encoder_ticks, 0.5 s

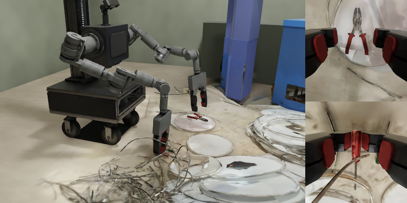R joints 153 -110 -14 11 91 -67 41, 448 -174 13, -6 1 -100, 13 99 0, 27. L joints -134 -70 137 -62 -38 80 1, 580 462 120, 13 1 -99, -51 -86 -7, 106. Camera 941 -1677 952, -32 88 -34, 94 34 0
3792,791,1894,2171,3079,1282,2513,27,519,1247,3612,1346,1611,2961,2056,106

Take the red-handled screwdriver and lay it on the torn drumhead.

3788,801,1879,2184,3086,1292,2522,0,519,1247,3612,1346,1611,2961,2056,106
